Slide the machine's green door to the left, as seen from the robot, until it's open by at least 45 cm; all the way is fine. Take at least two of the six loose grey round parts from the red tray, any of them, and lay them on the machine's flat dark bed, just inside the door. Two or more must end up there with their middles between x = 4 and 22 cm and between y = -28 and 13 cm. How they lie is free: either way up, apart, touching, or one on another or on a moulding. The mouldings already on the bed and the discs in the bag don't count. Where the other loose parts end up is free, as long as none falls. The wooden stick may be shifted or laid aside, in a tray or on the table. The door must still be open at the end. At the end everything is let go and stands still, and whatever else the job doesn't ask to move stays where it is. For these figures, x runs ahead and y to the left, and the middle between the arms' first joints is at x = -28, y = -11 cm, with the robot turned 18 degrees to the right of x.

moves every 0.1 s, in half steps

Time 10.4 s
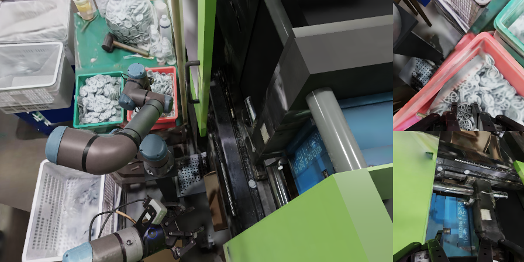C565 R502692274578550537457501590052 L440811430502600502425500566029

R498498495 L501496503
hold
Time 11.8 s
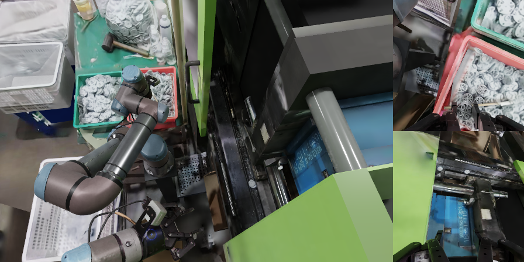C565 R502692274578550537457500590052 L445792422510598514462490592029

L555376409522604489490
L563384400516606488490
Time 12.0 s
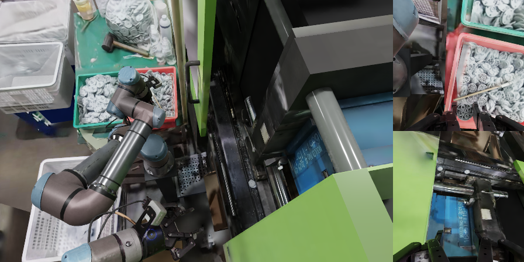C565 R502692274578550537457500590052 L449784417515597517482486597029

L572402387505606487490
L580416377495606488490
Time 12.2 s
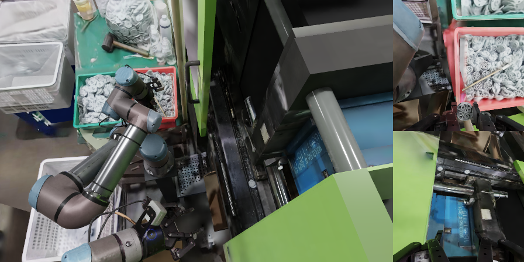C565 R502692274578550537457500590052 L453778411521597514504484599029

L591436365484606488490
L598450358474604490490
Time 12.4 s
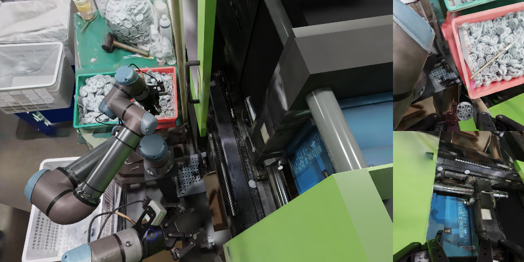C565 R502692274578550537457500590052 L459774403526596507525487596029

L606470348464600491490
L611484342457596494490
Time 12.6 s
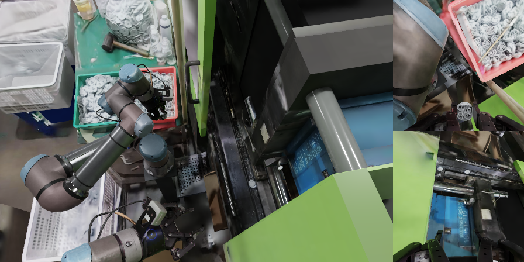C565 R502692274578550537457500590052 L465771394528596494545492589029

L615494340456582496490
L618502342459570500490
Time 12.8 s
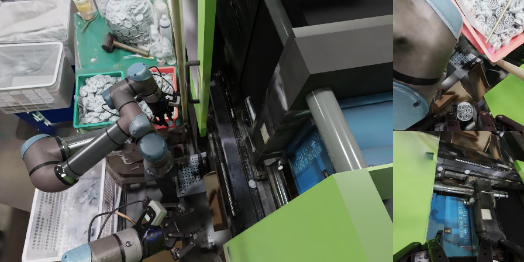C565 R502692274578550537457500590052 L473771385527594481561499580029

L621506345464552503490
L622510348469540506490
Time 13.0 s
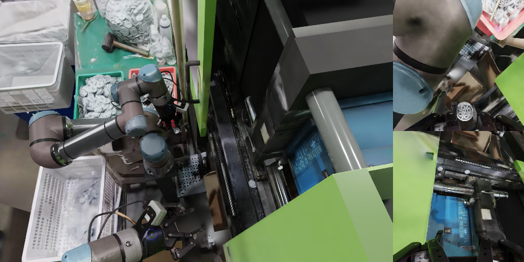C565 R502692274578550537457500590052 L480771376524593470570505571029

L630512350477522508490
L634514350483508509490
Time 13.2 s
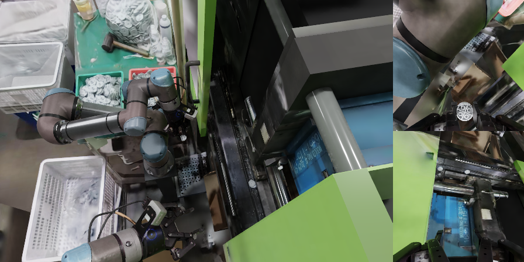C565 R502692274578550537457500590052 L488772368520591464574510567029

L644516349493490512490
L652518347499476513490
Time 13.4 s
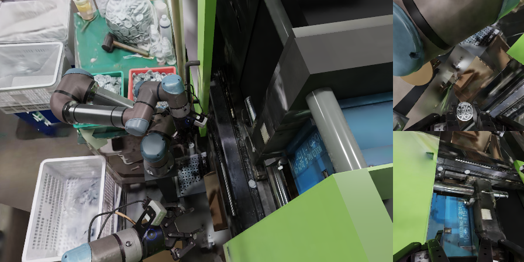C565 R502692274578550537457500590052 L497772359518591463573513567029

L662518345507460516490
L669520345514448517490
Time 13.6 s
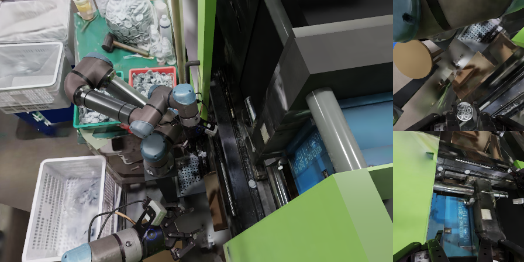C565 R502692274578550537457500590052 L507773350518592465568514572029

L673522347520436518490
L677520347524430518490
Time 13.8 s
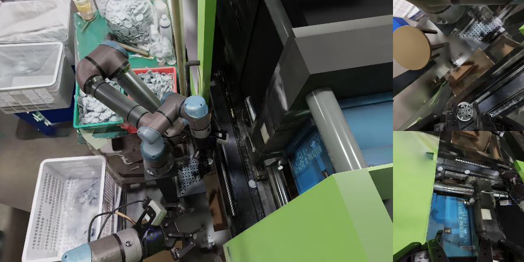C565 R502692274578550537457500590052 L517774341518594471557514581029

L678520350526426519490
L678522350526424519490
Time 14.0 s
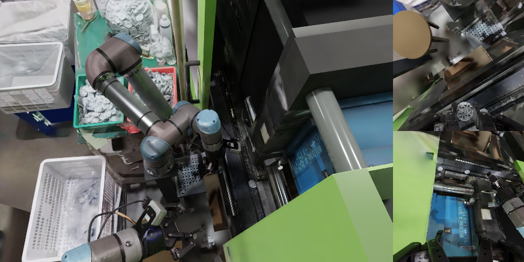C565 R502692274578550537457500590052 L528775333518596479544512589029

L673540351526428519490
L666558355525432516490
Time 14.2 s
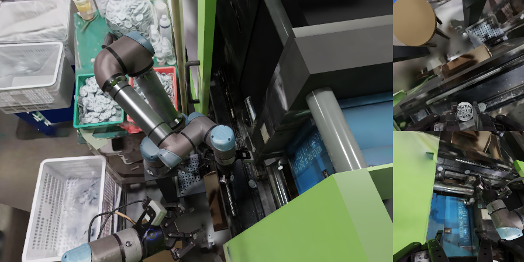C565 R502692274578550537457500590052 L538777324516598487529508595029

L640588368520444513490
L618614380516456512490
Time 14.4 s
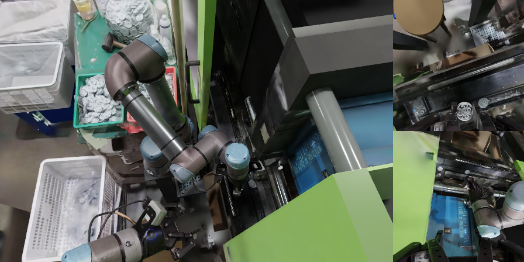C565 R502692274578550537457500590052 L547781315515599493516504599029

L586634399510472506490
L563646416507482504490
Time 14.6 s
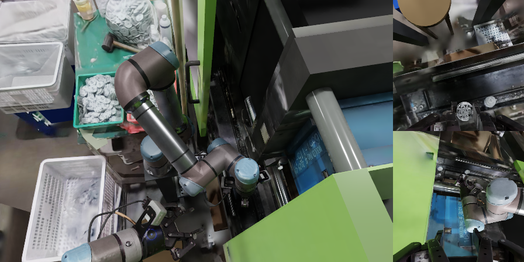C565 R502692274578550537457500590052 L553789309513599497509502600029

L545652429503490502490
L533656436
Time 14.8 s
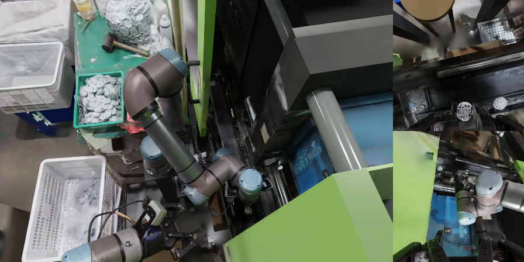C565 R502692274578550537457500590052 L557798304513599498507501600029

L524642449
L519626458
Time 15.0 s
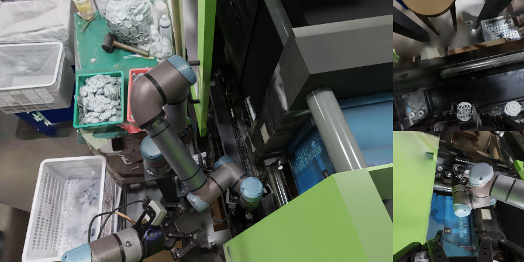C565 R502692274578550537457500590052 L558806301513599498506501600029

L513598473
L509576484
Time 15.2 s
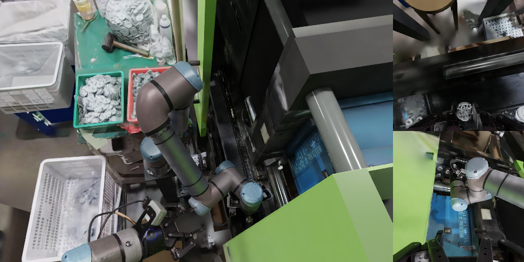C565 R502692274578550537457500590052 L559813299513599498506501600029

L504550493
L501532498
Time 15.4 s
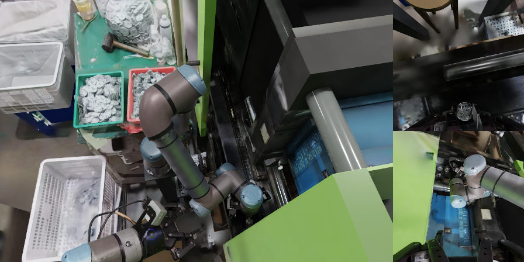C565 R502692274578550537457500590052 L560816298513599498506501600029

L500518500
L499510502
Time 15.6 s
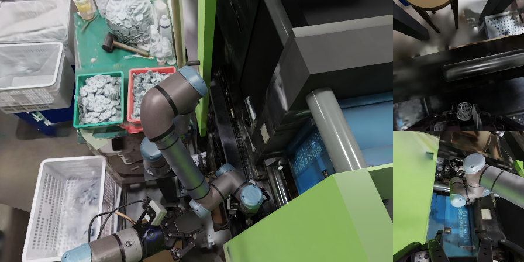C565 R502692274578550537457500590052 L560817298513599498506501600029

L499506502
L499504502
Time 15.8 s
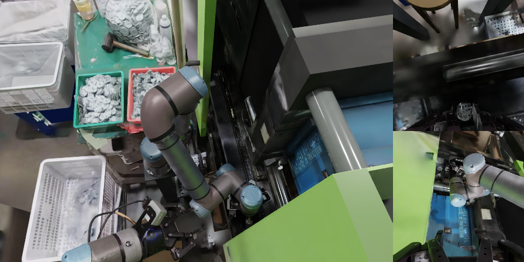C565 R502692274578550537457500590052 L560818298513599498506501600029

hold
hold
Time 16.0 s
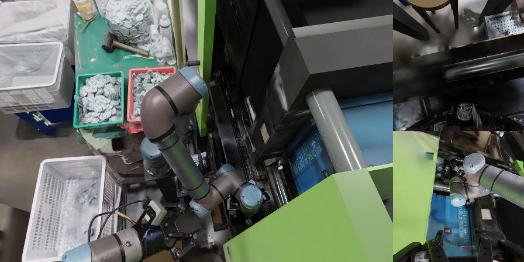C565 R502692274578550537457500590052 L560818298513599498506501600029

hold
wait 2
L500498500500500500514
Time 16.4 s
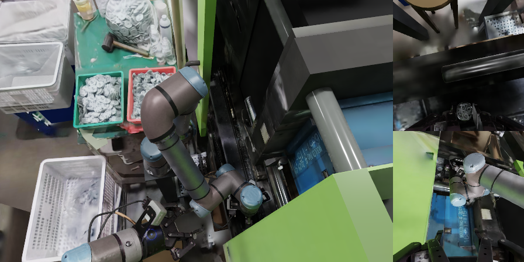C565 R502692274578550537457500590052 L560818298513599499506501600029

L500498500500500500513
L496482507500500500513
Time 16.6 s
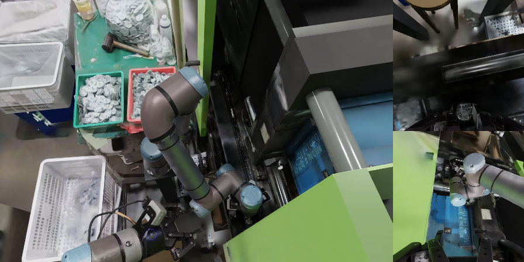C565 R502692274578550537457500590052 L560818298513599499506501600029

L494464515500500500513
L486418533500500500513
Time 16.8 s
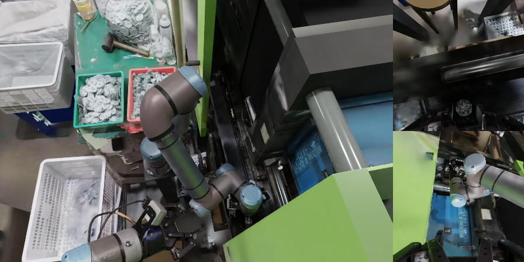C565 R502692274578550537457500590052 L559816299512599499506500600042

L479376550
L468340569498504499500
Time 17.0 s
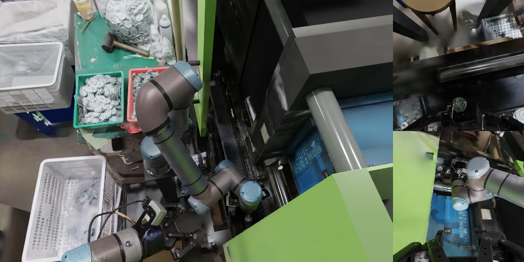C565 R502692274578550537457500590052 L558810301512599499506500600042

L458318584497506498500
L432322602492518493500
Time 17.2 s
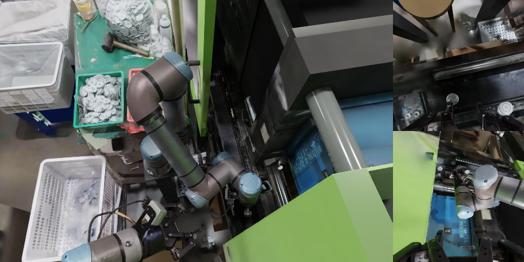C565 R502692274578550537457500590052 L556800306513599498507501600042

L410334617490530490500
L379364630484544484500
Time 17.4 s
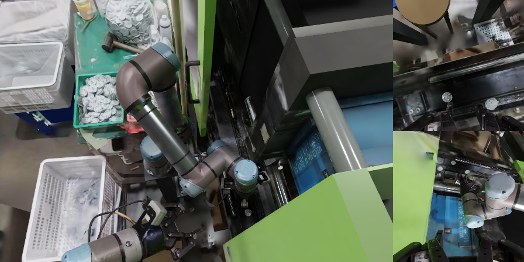C565 R502692274578550537457500590052 L551789313514599495512503599042

L357396640481556480500
L341420645476566477500
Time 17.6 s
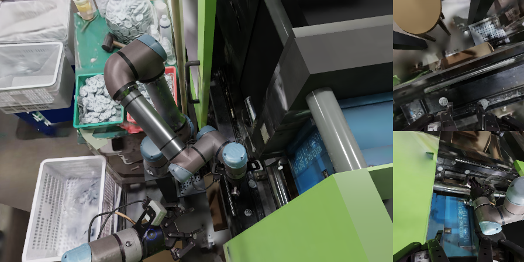C565 R502692274578550537457500590052 L543781321517598490523506597042

L333438647474572476500
L328450647473574474500
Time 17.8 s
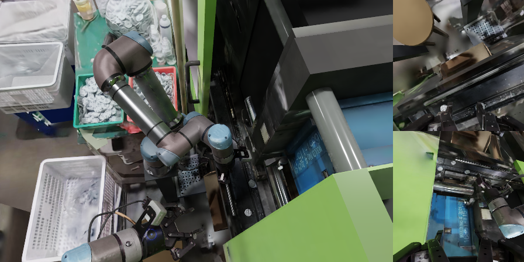C565 R502692274578550537457500590052 L533777330520596482538510592042

L326456648473574474500
L326462648478568474500
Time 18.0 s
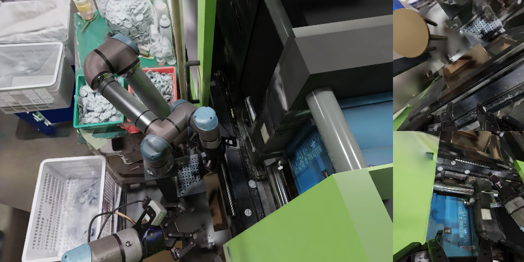C565 R502692274578550537457500590052 L523774339521594473552512585042

L326468648481562476500
L332476644489550478500
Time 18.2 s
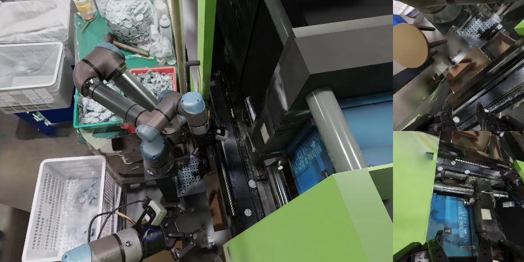C565 R502692274578550537457500590052 L512772348522592467563513576042

L339484641496540479500
L346494636504526481500
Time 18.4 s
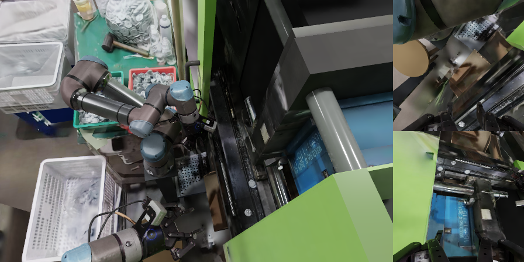C565 R502692274578550537457500590052 L503771357522590464571511570042

L352500633509514484500
L359510634517498486500
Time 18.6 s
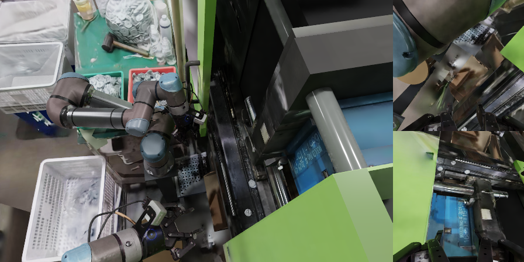C565 R502692274578550537457500590052 L494771366524590464573507567042

L362518636523486488500
L360532644534466489500
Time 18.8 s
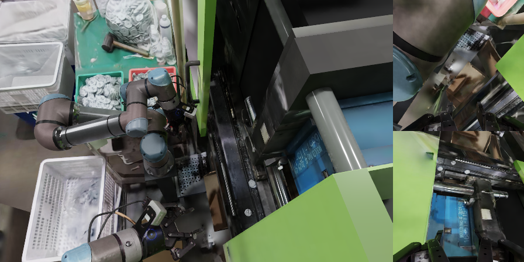C565 R502692274578550537457500590052 L486772375527591469572502569042

L359546653543452492500
L357560661548438497500
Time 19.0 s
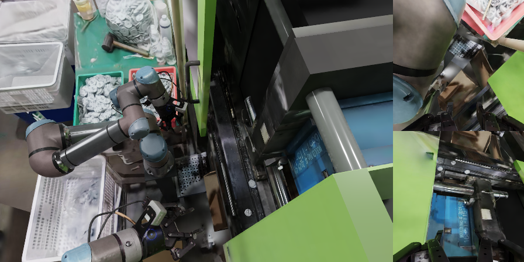C565 R502692274578550537457500590052 L478775384532592479565495576042

L356574667547428501500
L359584671539420508500
